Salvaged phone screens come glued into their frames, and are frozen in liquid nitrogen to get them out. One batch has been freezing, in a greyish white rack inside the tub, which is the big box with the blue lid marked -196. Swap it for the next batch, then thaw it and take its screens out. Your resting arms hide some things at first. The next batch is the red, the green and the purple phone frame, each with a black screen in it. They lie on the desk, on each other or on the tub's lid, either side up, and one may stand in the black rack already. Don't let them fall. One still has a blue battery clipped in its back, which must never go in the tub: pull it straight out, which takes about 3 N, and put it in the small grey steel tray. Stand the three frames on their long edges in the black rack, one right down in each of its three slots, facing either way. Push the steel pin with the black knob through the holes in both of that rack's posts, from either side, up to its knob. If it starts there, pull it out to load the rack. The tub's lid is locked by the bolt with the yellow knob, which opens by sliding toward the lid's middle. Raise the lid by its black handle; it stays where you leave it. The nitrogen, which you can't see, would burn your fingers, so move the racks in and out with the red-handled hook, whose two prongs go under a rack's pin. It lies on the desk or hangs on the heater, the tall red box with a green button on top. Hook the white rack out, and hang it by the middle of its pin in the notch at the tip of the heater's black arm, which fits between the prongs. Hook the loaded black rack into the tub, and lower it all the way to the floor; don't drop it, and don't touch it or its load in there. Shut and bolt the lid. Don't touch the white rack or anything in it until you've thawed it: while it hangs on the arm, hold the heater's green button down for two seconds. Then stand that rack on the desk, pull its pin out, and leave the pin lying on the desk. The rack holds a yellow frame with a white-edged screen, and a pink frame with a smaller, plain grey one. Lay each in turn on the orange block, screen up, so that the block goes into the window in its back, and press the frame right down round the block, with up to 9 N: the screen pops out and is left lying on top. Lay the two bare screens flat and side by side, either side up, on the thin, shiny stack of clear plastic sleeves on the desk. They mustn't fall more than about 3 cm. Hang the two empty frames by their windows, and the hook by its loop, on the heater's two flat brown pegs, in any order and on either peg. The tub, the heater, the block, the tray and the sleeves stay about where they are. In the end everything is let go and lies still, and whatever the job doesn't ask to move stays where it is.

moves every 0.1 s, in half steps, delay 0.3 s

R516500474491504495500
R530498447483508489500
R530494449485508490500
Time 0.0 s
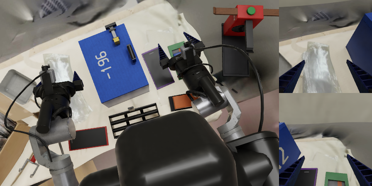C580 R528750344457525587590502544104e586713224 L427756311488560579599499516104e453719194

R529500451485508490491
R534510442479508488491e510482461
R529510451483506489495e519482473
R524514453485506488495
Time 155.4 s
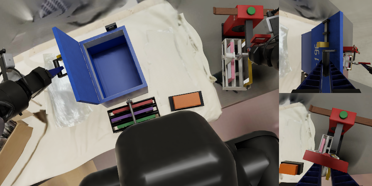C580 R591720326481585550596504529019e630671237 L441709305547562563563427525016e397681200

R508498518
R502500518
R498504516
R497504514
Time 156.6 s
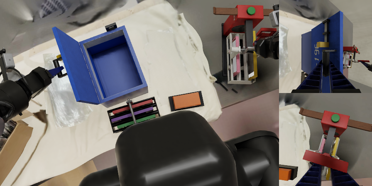C580 R596723332481584550596504528019e630671239 L441709305547562563563427525016e397681200

R498512499
R498514499
R496512499
R496506499
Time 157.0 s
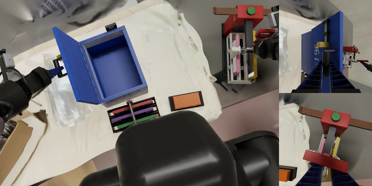C580 R596725332481584550596504528019e629672239 L441709305547562563563427525016e397681200

R496502499
hold
hold
hold
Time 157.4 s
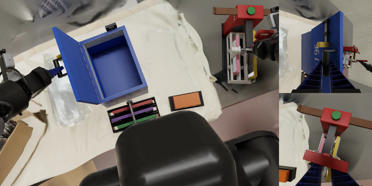C580 R596726332481585550596505528019e629673239 L441709305547562563563427525016e397681200

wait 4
R499500491
R500498483
R502500477
R502500477
R502492477
R501484479
R501460492
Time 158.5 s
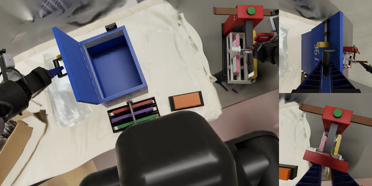C580 R595726329481584550596505528019e629673236 L441709305547562563563427525016e397681200

R501440503
R487432506501492498490
R470436500503484499490
R452456493503476499490
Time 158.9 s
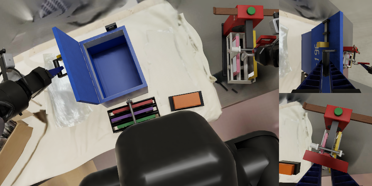C580 R595720326480585549596506528019e629672235 L441709305547562563563427525016e397681200

R439476486502470501490
R452490486502476501490
R452492486502476501490
R438490483502470501490
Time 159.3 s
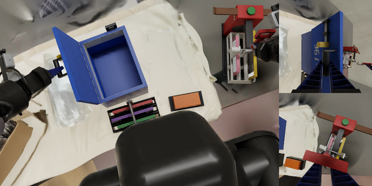C580 R587710325474584547591506541019e631668240 L441709305547562563563427525016e397681200

R453492489502476501490
R451492488502476501490
R438488483502472501490
R450490486502476501490
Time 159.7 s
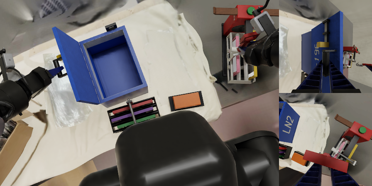C580 R576708322464583542582506557019e631667243 L441709305547562563563427525016e397681200

R452492486502476501490
R440492482502470501490
R454494485502476501490
R453498483500476500490
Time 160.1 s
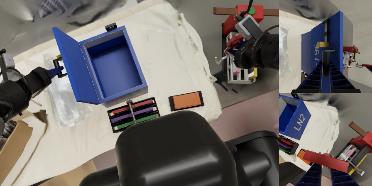C580 R565706319456582536570506571019e631666247 L441709305547562563563427525016e397681200

R440498478500470500490
R455498483502478501490
R456502480502476501490
R443504470501468503490
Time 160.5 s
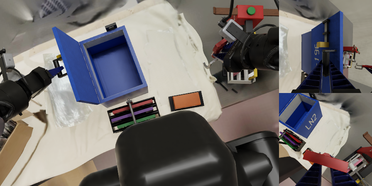C580 R554705315450582527555506583019e630663253 L441709305547562563563427525016e397681200

R459502478502478501490
R460504477502478501490
R445508469502468501490
R460506477500476500490
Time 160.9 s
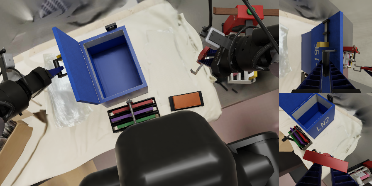C580 R544705311444581518539506592019e629660259 L441709305547562563563427525016e397681200

R462508475500478500490
R450514469501470503490
R463510473502478501490
R464512472502478501490
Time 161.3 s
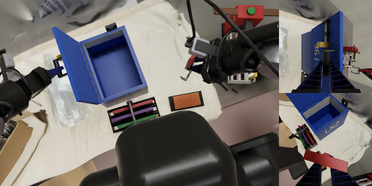C580 R535706306441580508521505598019e627658265 L441709305547562563563427525016e397681200

R450516462501470503490
R460514470499476502490
R464516472502476501490
R456522462502470501490
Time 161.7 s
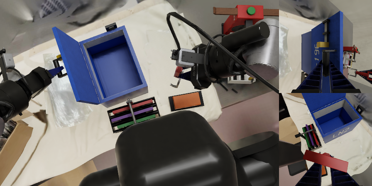C580 R526709299440580498503504600019e623659272 L441709305547562563563427525016e397681200

R465516468500476500490
R464516470502478501490
R456522462503472503490
R466518466499476502490
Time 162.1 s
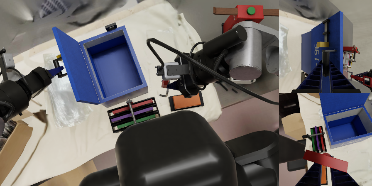C580 R517712292440579487484504599019e616666279 L441709305547562563563427525016e397681200

R467518469500478500490
R462520469502476501490
R465518468502476501490
R482510485500486500490
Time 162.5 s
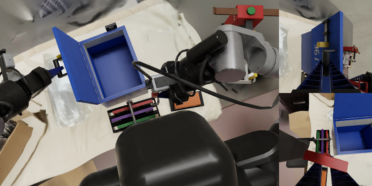C580 R509716285442578477467503594019e609672285 L441709305547562563563427525016e397681200

R486508486500490500490
R482510485500488500490
R483510483502488501490
R487508489502492501490
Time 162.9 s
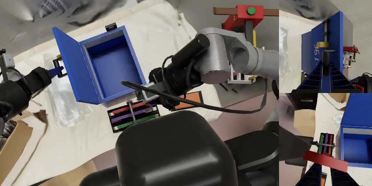C580 R504719280445578470454502589019e602676289 L441709305547562563563427525016e397681200

R489506490500492500490
R490506492500492500490
R490506492500492500490
R490506492500494500490
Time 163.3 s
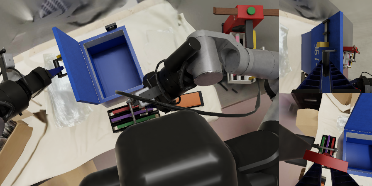C580 R500720277447578467448501585019e598679290 L441709305547562563563427525016e397681200

R491506495500494500490
R497504497
hold
hold
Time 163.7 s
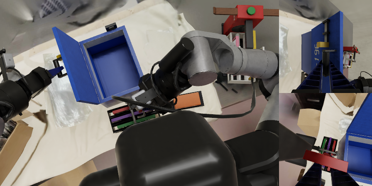C580 R498721275448578464444501583019e595680291 L441709305547562563563427525016e397681200

hold
R503528499
R503556499502502501490
R501562496
R501552496
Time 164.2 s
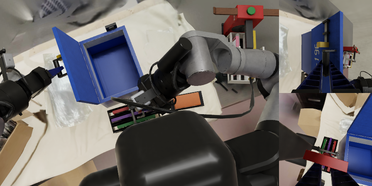C580 R498722275449578464443501582019e594681291 L441709305547562563563427525016e397681200

R495538496
R491528495
R485516494
R483510494
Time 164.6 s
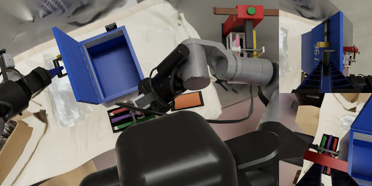C580 R498733275448578465443500582019e595685288 L441709305547562563563427525016e397681200

R479504494
R479502494
R488492498
R498482499
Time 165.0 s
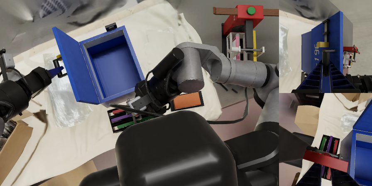C580 R495736274448578464444500583019e593688287 L441709305547562563563427525016e397681200

R499476502
R501476503
R503468499
R505458493
